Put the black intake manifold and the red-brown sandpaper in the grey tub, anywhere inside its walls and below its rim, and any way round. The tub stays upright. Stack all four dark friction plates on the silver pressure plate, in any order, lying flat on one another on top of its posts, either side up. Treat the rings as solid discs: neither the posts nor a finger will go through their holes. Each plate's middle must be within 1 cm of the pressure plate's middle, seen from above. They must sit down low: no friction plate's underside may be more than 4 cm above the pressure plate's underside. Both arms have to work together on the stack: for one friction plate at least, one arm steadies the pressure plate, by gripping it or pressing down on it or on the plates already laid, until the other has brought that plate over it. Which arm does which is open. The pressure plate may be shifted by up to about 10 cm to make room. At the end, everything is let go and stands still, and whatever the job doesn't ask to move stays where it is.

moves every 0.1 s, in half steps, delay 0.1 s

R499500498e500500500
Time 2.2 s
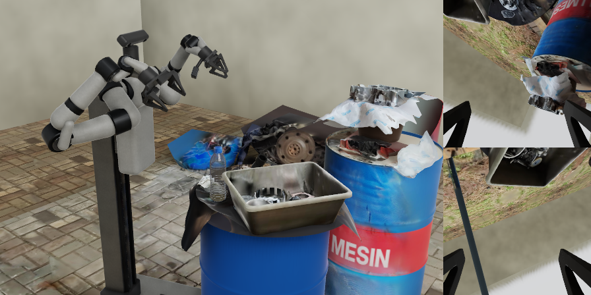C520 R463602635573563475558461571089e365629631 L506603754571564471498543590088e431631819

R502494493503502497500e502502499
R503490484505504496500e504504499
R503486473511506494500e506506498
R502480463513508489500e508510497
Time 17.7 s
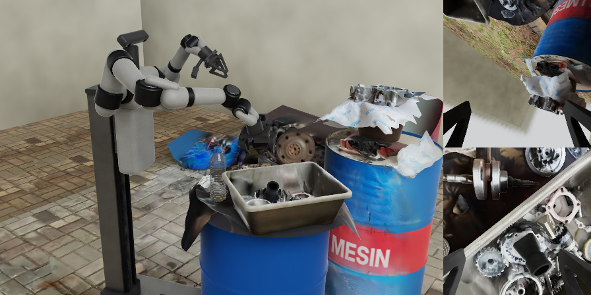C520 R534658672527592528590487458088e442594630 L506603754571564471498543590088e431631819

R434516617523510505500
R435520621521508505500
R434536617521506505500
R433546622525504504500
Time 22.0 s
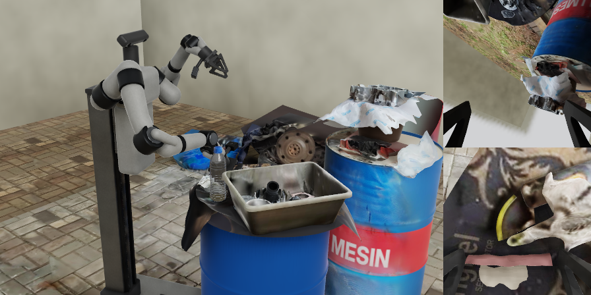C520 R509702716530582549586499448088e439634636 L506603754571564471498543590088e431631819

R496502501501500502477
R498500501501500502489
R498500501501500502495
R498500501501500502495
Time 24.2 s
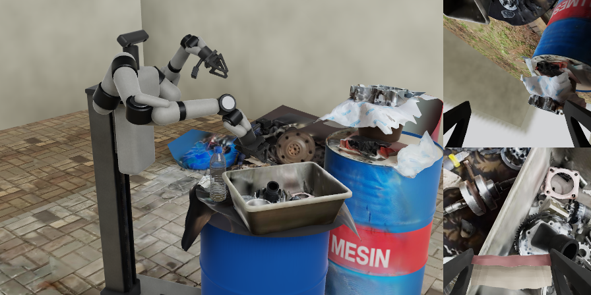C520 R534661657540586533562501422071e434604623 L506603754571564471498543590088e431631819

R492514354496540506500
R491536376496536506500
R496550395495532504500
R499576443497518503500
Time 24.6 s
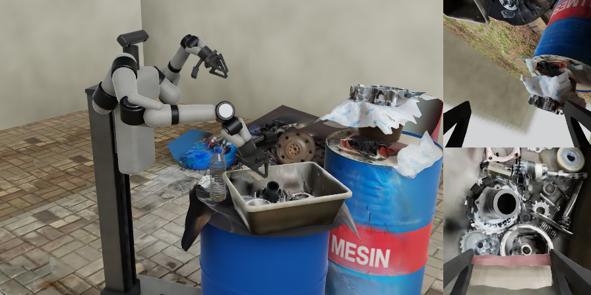C520 R533668631543588520541500409071e431605622 L506603754571564471498543590088e431631819

R506588481498506501500
R511574507
R508558505
R504542499
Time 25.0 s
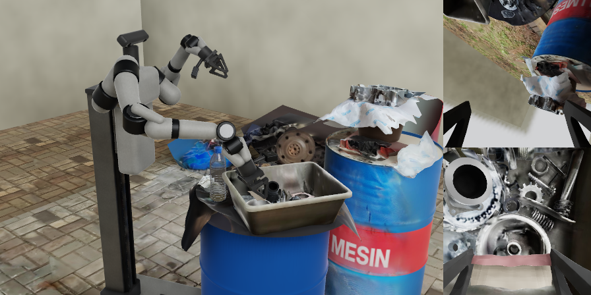C520 R534683629543588519538501408071e433612623 L506603754571564471498543590088e431631819

R503532497
R503516497
R501506497
R503500497
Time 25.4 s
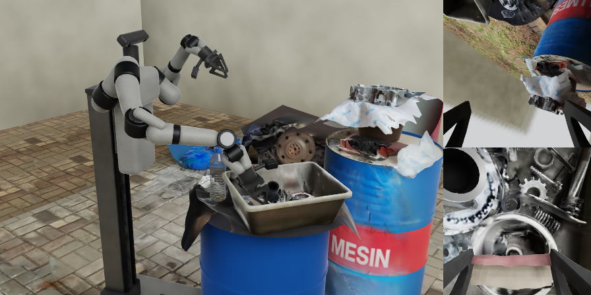C520 R534687629543588519538501408071e433615624 L506603754571564471498543590088e431631819

R502498495
R502498495
R502498495
R502498495
R502498495
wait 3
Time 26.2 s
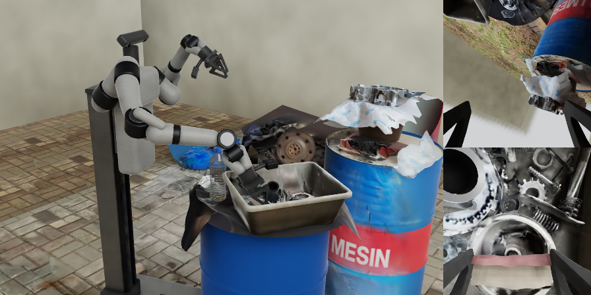C520 R534686629544588518538501408071e434615624 L506603754571564471498543590088e431631819

R499500498500500500517
R500500500500500500517
R499500498500500500510
hold
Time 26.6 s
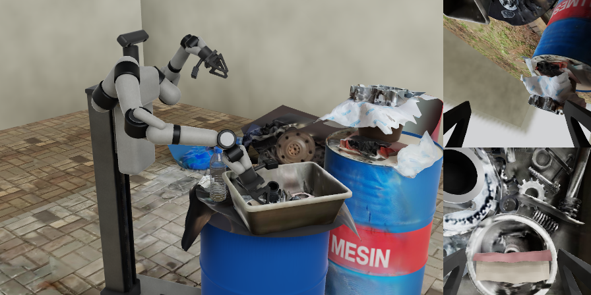C520 R534686629544588518538500408087e433615624 L506603754571564471498543590088e431631819

R498502501
R498502501
R497474499
R496448499
R494414500
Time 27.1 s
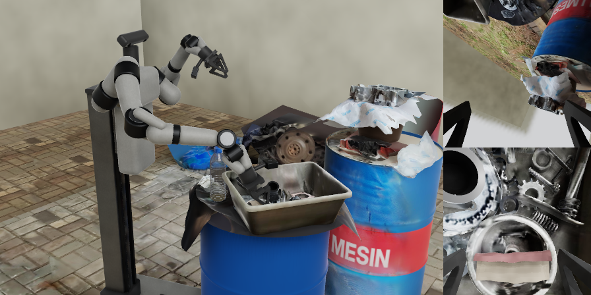C520 R534684629543588519539501408087e433612623 L506603754571564471498543590088e431631819

R495390498
R497398533495490498500
R502412565488482496500
R509444601483474493500
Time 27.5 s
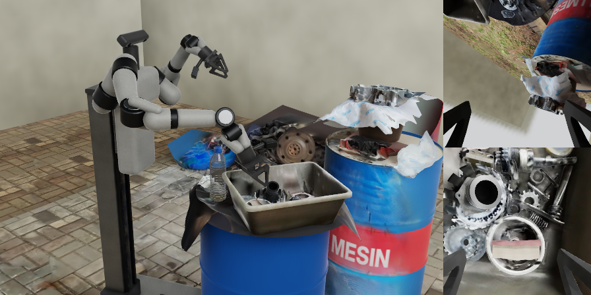C520 R534664633544588516543495410087e432605622 L506603754571564471498543590088e431631819

R511478626481468494500
R511492632483466495500
R513490619482470496500
R512484585485478495500
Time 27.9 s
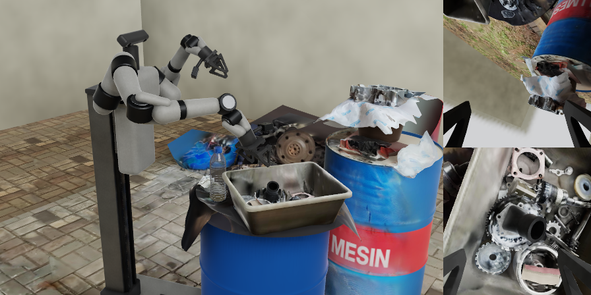C520 R535662657544589514561482423087e437603625 L506603754571564471498543590088e431631819

R510482562492484495500
R502492529495494498500
R498498507
R497498503
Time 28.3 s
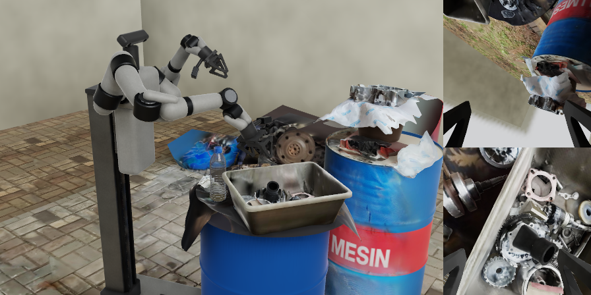C520 R537660665546588513565477428087e441603628 L506603754571564471498543590088e431631819

R497498503
R496498501
R497498503
R497500503
R497500503
R497498503
R496498501
R497498503
R496500501
R497500503
R497498503 L502500499e500500500
R497498503 L507498502494498502500e502502499
R497498503 L514496503487496505500e504506499
R497498503 L525492504477494508500e508508497
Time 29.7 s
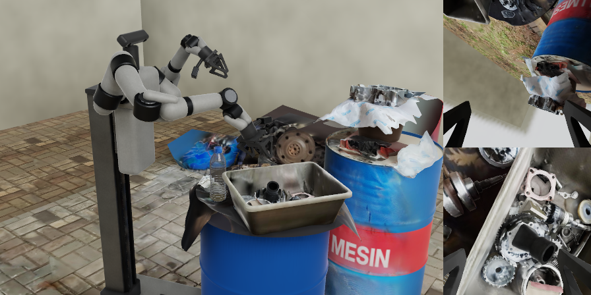C520 R537660665546588513565477428087e441603628 L507603753570564470496546589088e432631819

R497498503 L532490506471490508500e509510497
R497498503 L539486509465488510500e511512496
L547486513462486512500e513514495
L557484516457484511500e518514496
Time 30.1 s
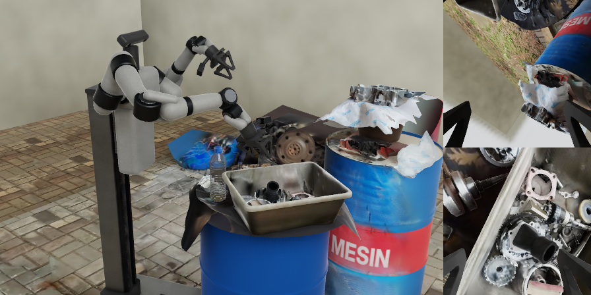C520 R537660665545588513565477428087e441603628 L514602754567562460485564575088e434633818

L562486520452482513500e519518493
L568488524449480516500e521518493
L575492526447478517500e524518491
L580498527447478517500e528520490
